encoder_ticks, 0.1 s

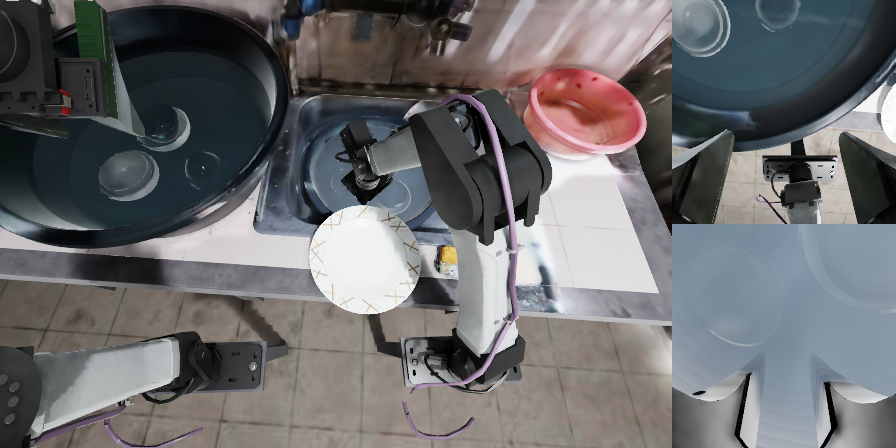R joints 22 132 72 -13 13 71, 408 -71 98, 36 -10 -93, -74 -64 -22, 36. L joints 11 86 111 -88 6 10, 277 273 505, 46 -1 -89, -1 -100 1, 87. Camera 42 4 752, 39 -2 -92, -2 -100 2
2299,3545,2872,1901,2198,2858,36,2173,3028,3310,1049,2113,2161,87

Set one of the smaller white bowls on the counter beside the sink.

2296,3573,2891,1915,2214,2862,36,2173,3028,3310,1049,2113,2161,87
